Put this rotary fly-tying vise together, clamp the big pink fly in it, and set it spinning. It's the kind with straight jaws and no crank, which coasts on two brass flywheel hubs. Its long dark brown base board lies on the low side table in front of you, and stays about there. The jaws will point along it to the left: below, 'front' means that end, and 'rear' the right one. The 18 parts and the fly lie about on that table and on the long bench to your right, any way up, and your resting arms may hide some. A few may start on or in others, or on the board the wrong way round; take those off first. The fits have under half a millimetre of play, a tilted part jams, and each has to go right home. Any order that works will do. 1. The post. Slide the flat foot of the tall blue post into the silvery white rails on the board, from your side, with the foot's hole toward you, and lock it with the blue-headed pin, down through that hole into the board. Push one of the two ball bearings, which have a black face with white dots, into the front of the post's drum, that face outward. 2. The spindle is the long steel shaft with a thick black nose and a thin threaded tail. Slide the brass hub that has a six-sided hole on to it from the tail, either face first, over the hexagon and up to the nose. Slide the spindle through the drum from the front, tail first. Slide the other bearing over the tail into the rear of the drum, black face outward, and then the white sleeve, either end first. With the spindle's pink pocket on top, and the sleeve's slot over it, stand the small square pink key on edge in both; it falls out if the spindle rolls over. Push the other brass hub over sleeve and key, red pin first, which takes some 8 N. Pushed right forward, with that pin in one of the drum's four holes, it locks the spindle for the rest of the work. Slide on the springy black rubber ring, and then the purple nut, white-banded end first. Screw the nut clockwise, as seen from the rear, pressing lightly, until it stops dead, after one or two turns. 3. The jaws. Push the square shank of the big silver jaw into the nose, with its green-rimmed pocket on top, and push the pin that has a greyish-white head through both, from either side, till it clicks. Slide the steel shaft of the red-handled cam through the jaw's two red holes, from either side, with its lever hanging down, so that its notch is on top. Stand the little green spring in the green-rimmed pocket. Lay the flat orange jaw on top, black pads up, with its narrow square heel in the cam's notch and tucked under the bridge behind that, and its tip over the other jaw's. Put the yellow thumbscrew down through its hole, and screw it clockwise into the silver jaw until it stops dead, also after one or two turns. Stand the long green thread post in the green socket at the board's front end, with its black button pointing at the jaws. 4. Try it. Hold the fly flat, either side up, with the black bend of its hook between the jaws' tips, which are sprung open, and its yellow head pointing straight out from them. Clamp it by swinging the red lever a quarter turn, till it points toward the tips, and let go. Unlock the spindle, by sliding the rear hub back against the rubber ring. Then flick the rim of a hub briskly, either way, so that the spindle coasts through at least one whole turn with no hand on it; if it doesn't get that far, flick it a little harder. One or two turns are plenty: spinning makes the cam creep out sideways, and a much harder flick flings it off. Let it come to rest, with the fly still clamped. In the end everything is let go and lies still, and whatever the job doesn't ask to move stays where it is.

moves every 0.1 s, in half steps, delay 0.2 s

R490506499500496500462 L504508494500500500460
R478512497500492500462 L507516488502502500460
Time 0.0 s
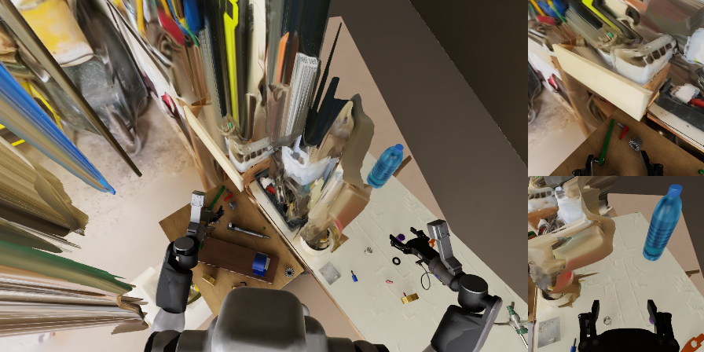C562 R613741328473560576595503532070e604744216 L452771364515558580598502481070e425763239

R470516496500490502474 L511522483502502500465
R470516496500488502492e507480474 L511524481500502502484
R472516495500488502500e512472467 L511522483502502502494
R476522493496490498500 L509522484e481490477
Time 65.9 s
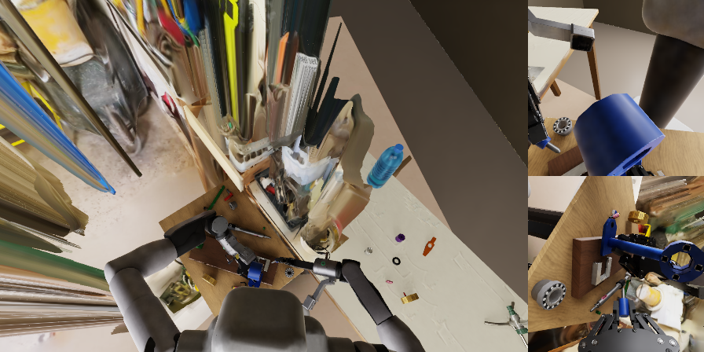C562 R514788316414543527455411500013e607745230 L496800302553563444428499431019e403725293

L504498500
L504498500
L504496500
L504496500
L504498498
L504498498
L504498498
L504498498
L504498498
L510500499
L514502501500502498490
L510504503
L504508504e511484517
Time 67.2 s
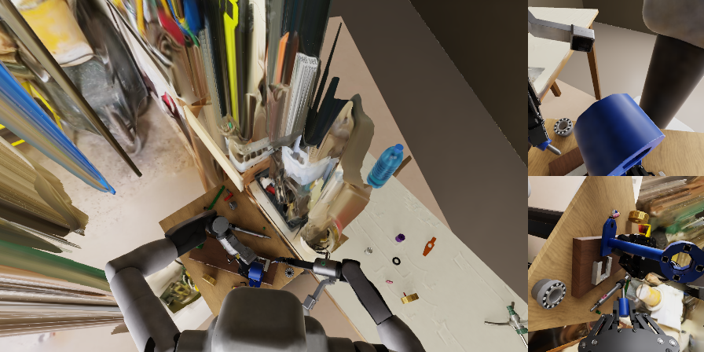C562 R514788317414543527455411500013e608745230 L497800302553563444428499431019e403725294

L504510502e511482521
L500508504
L500502504
hold
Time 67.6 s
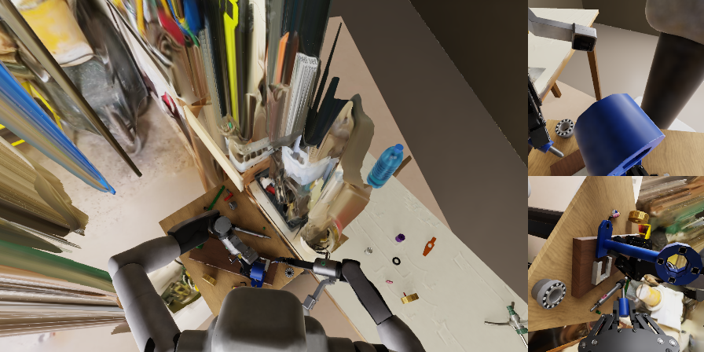C562 R514788317414543527455411500013e608745230 L498802302553563443427500431019e405723296

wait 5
L500500502
L500498504
L498498504
Le500490506
Le500490506
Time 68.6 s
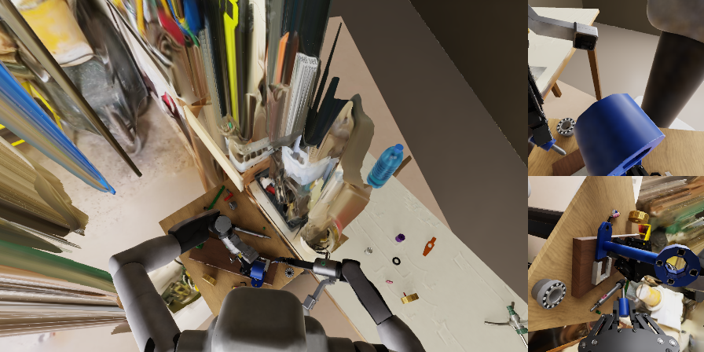C562 R514788317414543527455411500013e608745230 L498802303553563443427500431019e406723297

hold
hold
hold
L504500506
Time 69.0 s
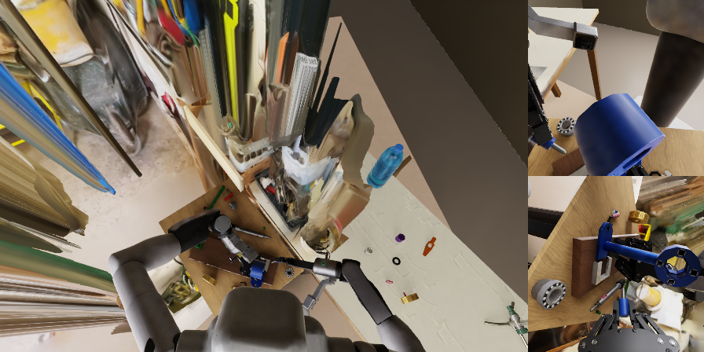C562 R514788317414543527455411500013e608745230 L498801303553563443427499431019e406722298

L506500510
L507498514
L507498514e513484517
L507498512e509484516
L505498512
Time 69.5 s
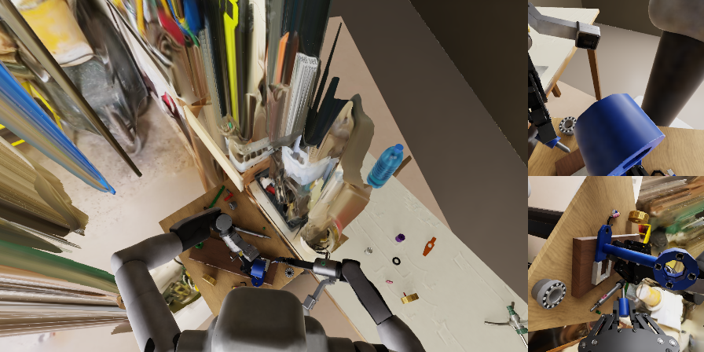C562 R514788317414543527455411500013e608745230 L499802304552563442427499432019e407722298

L506498510
L506498510
L506498510
L506498510
L506498510
L506498510
L506498510
L506498510
L506498510
L506498510
L506498510
L502498506
L498498500
L498498498
L498498502
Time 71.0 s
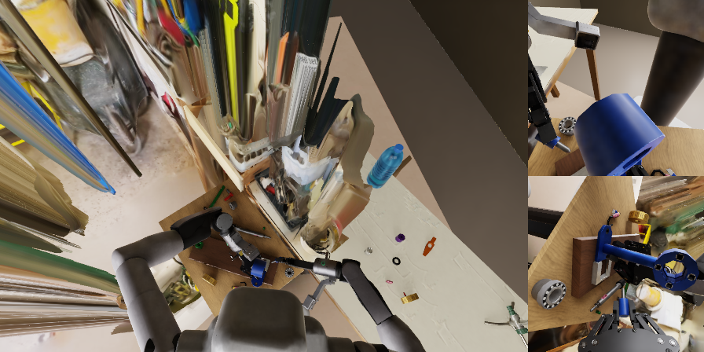C562 R514788317414543527455411500013e608745230 L499802304552563442427499432019e408720300

L498498504e505482512
L500500508e509480516
L501500510
L500500508
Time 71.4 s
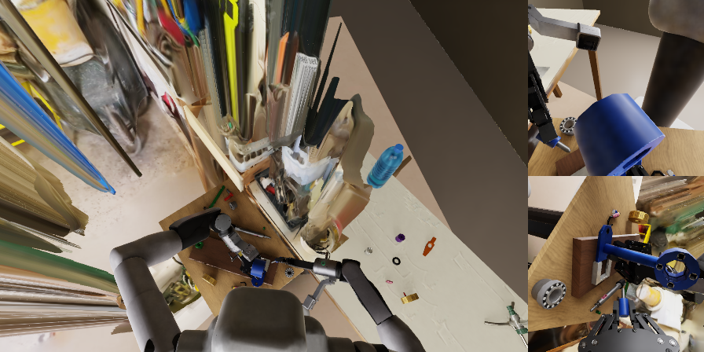C562 R514788317414543527455411500013e608745230 L499801304553563443427499431019e408719300

L500498504
hold
hold
hold
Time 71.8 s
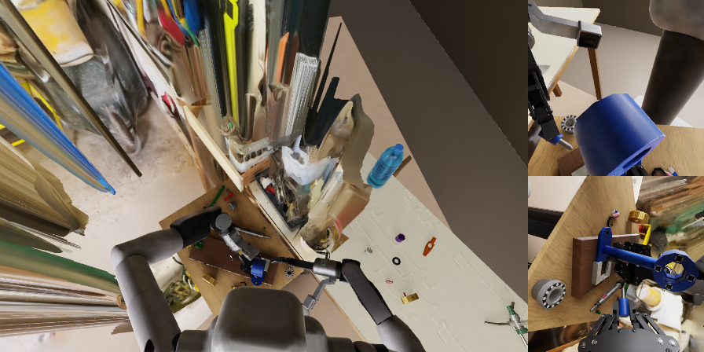C562 R514788317414543527455411500013e608745230 L499802305553563443427499432019e409718301

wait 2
L504498508
L505498514
L507498514
L507498512
L509498514e515488515
L509498514e517484515
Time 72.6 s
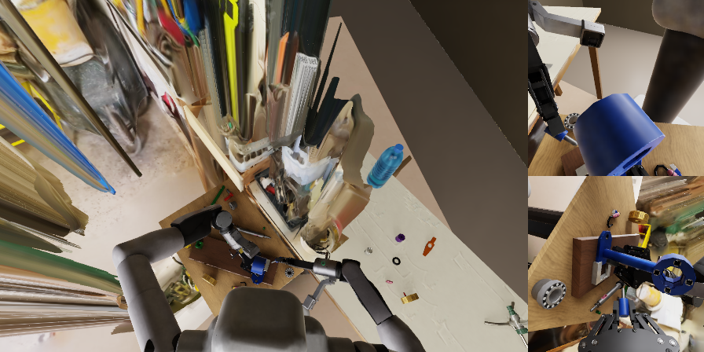C562 R514788317414543527455411500013e608745230 L499802307553563443427499431019e410717302

L506498510
L504498504
L504498502
L504498502
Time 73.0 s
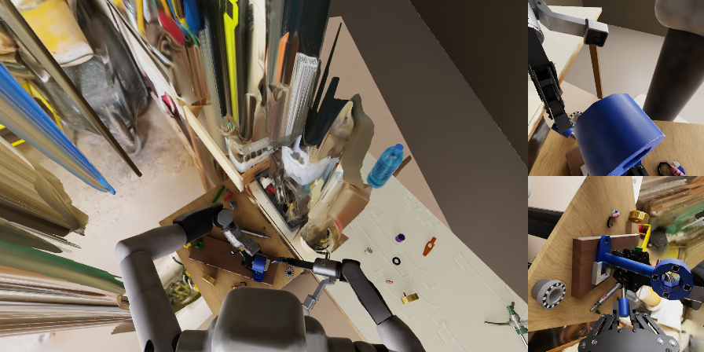C562 R514788317414543527455411500013e608745230 L499802309552563443427499432019e412716304

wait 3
L504498506
L507498514
L507498516
L507498516
L507498512e515488513
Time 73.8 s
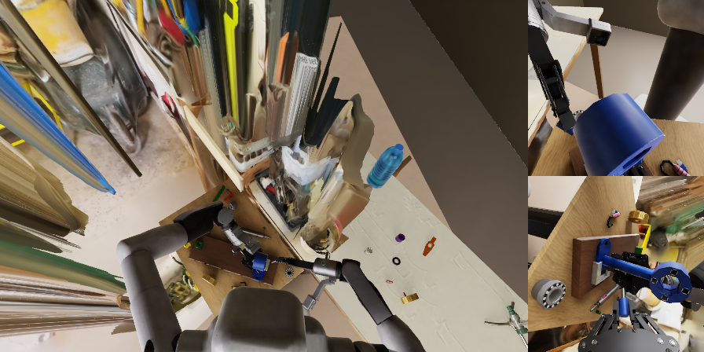C562 R514788317414543527455411500013e608745230 L500802311553563443427499431019e413716305

L507498512e517486513
L507498516
L507498514
L504498508
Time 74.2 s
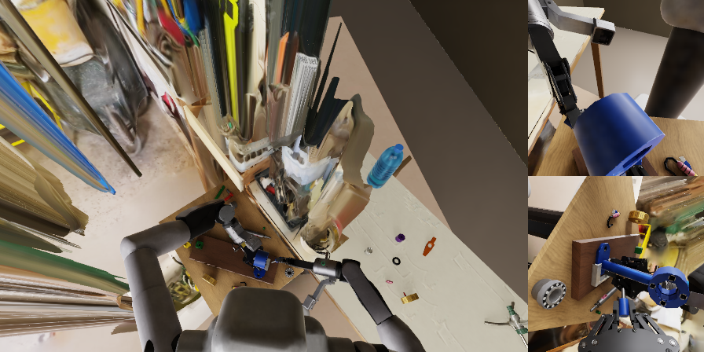C562 R514788317414543527455411500013e608745230 L501802313553563443427499432019e416715307

L502498504
L502498504
L502498504
L502498504
L502498504
L502498504
L502498504
L502498504
L502498504
L502498504
L502498504
L502498504
L504498502502500500514
L506498498502500500505
L504498498
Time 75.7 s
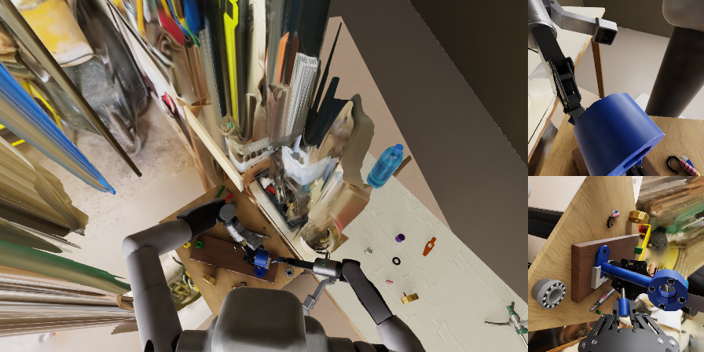C562 R514788317414543527455411500013e608745230 L501802314553563443427499432020e417715307

L496504492
L496506500
L498506506
L498506506
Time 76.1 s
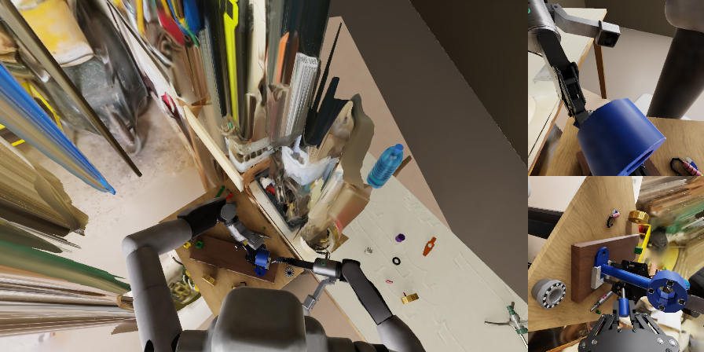C562 R514788317414543527455411500013e608745230 L503801314553563444427501431025e417714307

L496508504e515488511
L497508510e519488513
L497508510
L496508508
